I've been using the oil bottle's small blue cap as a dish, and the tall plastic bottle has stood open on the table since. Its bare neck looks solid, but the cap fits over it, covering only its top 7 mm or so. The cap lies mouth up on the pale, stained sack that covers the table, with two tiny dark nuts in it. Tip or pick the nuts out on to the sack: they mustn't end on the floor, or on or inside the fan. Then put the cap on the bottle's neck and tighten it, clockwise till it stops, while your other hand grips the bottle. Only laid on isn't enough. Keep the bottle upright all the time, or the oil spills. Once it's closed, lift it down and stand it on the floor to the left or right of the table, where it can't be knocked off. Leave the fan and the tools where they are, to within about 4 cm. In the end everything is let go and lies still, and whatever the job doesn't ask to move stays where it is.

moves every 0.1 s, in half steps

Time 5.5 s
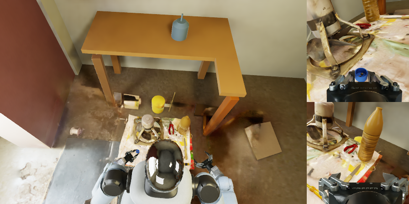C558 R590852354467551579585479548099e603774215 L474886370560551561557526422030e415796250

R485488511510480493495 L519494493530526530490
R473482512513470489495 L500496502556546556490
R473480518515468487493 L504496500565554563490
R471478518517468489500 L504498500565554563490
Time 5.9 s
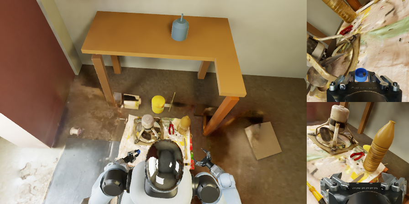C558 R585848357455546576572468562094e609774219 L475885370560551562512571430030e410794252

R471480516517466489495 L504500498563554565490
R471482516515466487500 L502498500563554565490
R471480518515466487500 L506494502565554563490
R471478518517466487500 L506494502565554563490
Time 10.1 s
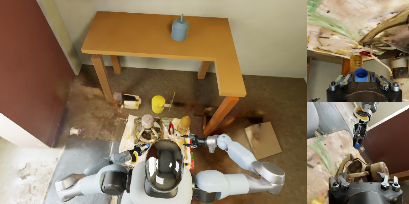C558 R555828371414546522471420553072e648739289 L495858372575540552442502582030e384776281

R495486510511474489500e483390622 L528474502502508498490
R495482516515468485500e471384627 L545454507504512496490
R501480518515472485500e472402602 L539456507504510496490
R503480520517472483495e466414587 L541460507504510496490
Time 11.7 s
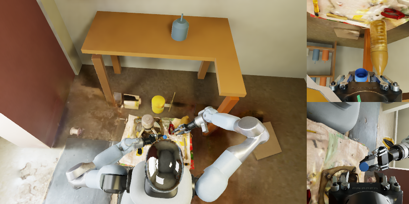C558 R542817379426565486435424494062e623701334 L528829379591528532467501594030e392785298

R496496506506492496495 L518488505502504498490
R492496505506490496495e458468525 L520488504500504498490
R488492507506490496500e446460532 L522484504500504498490
R494496504504492496500 L518488505502504498490
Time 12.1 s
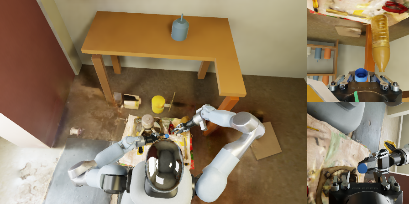C558 R541816380428568483433426488058e616695339 L531827380592526530469501595030e394786301

R498498504504494498500 L516492501
R494498504504494498500e459474519 L512494503500504500490
R492494505504494498500e446468524 L512494503e503498518
R496496504504494496500 L512492505502502498490
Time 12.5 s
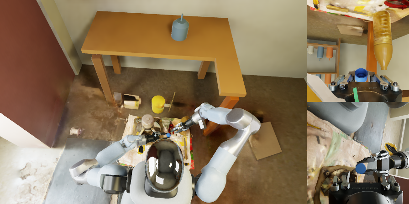C558 R540815381430569482433428483058e609691342 L534825380593525528471500596030e395787303

R498498504502494498500 L512494501
Re473488512 L506498502
Re477488510
hold
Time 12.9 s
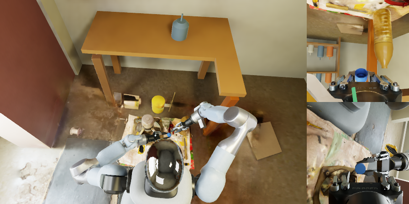C558 R540815381431570480433428481058e605690343 L535824380593525528471500596030e395787304

hold
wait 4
R490514497
R479526494
R475530486500500500493e464502523
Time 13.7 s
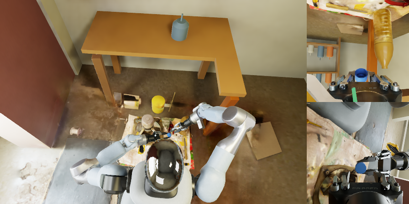C558 R537817381431570482433428481057e604690345 L535824380593525528472500596030e395787304

R477526486500500500493e460498523
R487522487498500498495
R493514492
R493512492
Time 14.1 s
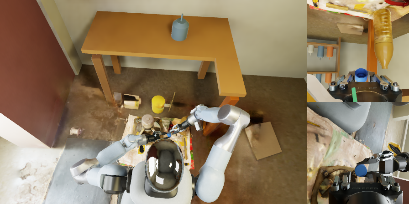C558 R534820380431570482433429481052e599690348 L535824380593525528472500596030e395787304

R491512493e475500512
R489514491e473502514
R491514491
R491514493
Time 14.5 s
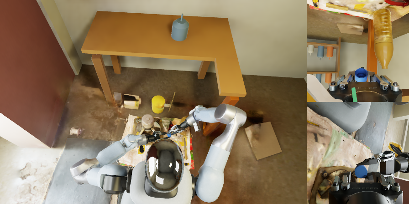C558 R532822380431570482433429481052e595691349 L535824380593525528472500596030e395787304

R493512492
R496508494498498500460
R498504496498498500460
R498502496500500500460
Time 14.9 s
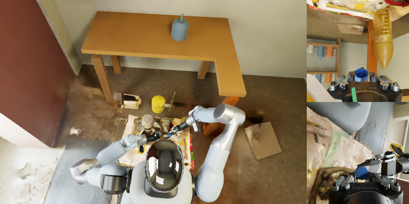C558 R532824379431570481433429481030e595692350 L535824380593525528471500596030e395787304

R500500496500500500471
R500500496500500500471
R500500496498500500471
hold
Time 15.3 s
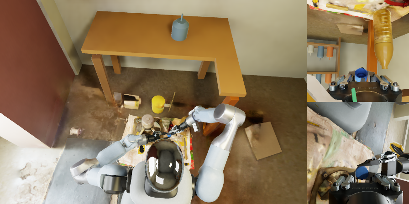C558 R532824379431570481432429481030e595691350 L535824380593525528472500596029e395787304

hold
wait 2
L500500500500502500540
L500500500500502500540
L500500502500500500540
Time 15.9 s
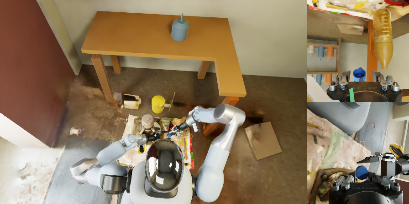C558 R532824378431570481433428482030e595692350 L535824381593525527472500596060e395787304

R500502504 L500502498498500500540
L500502498498500500537
L500502498500500500526
L500502498500500500511
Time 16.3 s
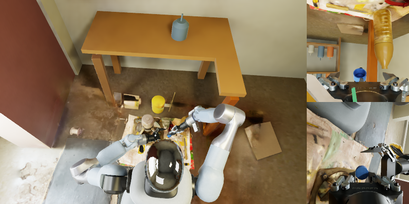C558 R532824378431570481433428482030e595691350 L535824381593525527472501596102e395787304

hold
hold
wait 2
R521482514505492492490 L502524502
R544466527511486483490 L504550504
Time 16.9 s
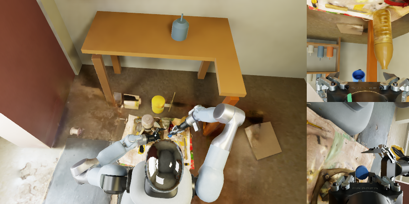C558 R535822379435573480430432477030e594690350 L535827381593524527472500596103e397789304

R543460535513486485490 L502556502
R539476543515484483490 L515550519498492502500
R542488555514482477490 L529544538500486500500
R530488546511488483490 L526530526498492498500e526518520
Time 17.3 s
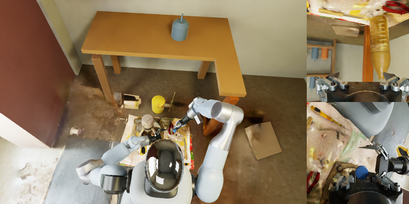C558 R542818388448583480426444463030e588684348 L539836385591525532467501594103e403794305

R530490548513486485490 L525528534498490500500e526514526
R538494553514482479490 L534524552502484502500
R526490546511488485490 L531518534500490500500
R528490546511488483490 L528520532498490500500
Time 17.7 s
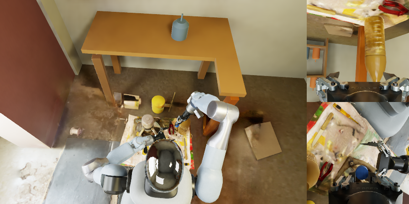C558 R547817396458589482424455453030e584683349 L545839391589524539460500592103e408797308

R540492553514482479490 L532524550500484502500
R528492546513486485490e492500503 L533514536500490500500e530510530
R530490546511486485490e498502502 L531520536500490500500e529506534
R536492555514482479490 L532526550502486502500
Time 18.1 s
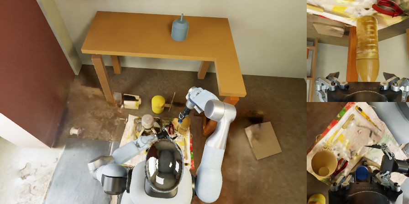C558 R555816407474596486426471439030e580683350 L551844401584525548451500587103e416801313

R521492545511488485490 L530518532500490500500
R523494540511488485490 L526518532500490500500
R533496544511486481490 L525522542500488500500e538506529
R527496544511486483490e496508506 L531520538500490500500e539504533
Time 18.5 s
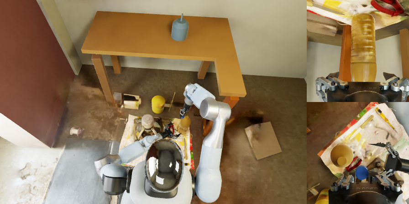C558 R561815416487599492430486430030e575683352 L557848408580525554444500583103e424804317

R523504534509490487490e508512505 L522522526500494502500
R516510525507492491490 L517520519
R513510519503492492490 L511518515
R511508517504494494490 L509514513500498500500
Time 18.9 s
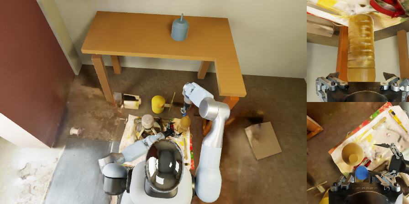C558 R563817421494600496434493425030e575685353 L561851412579525556442500582103e429804320

R511506515504496496490e510510503 L509512509e508492521
R513506511504496494490e512508503 L509510507e504490524
R509506511 L505510510
R507504510502498496490 L503510510500498500500
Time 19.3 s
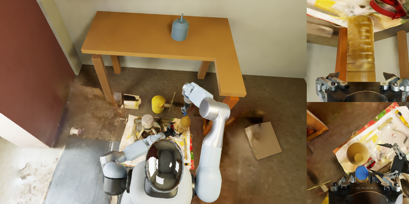C558 R565818424497600499436497423030e576687354 L562853413579525556442500581103e431803323

R509504509502496496490 L507508508
R506502506 L504504506
R506502502 L500502504
R504500500
